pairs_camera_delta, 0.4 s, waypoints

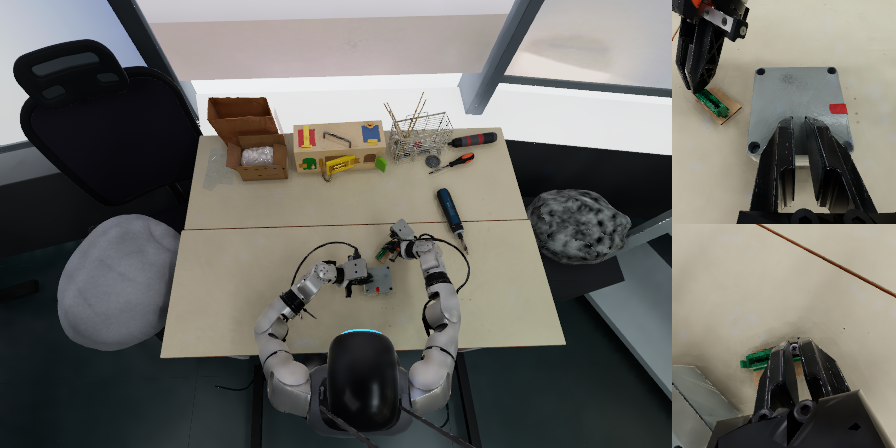R 162 70 1073, -57 -5 82, 56 -75 35, 7. L 100 160 992, 86 16 49, 7 91 -42, 9. Camera 1040, -1 -41 -91

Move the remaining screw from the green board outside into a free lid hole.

R: position x=+0 y=-20 z=-55 rotation rx=-0.2 ry=-0.3 rz=-0.2 grip=-3 | L: position x=+0 y=+0 z=+0 rotation rx=-0.1 ry=+0.0 rz=+0.0 grip=-1
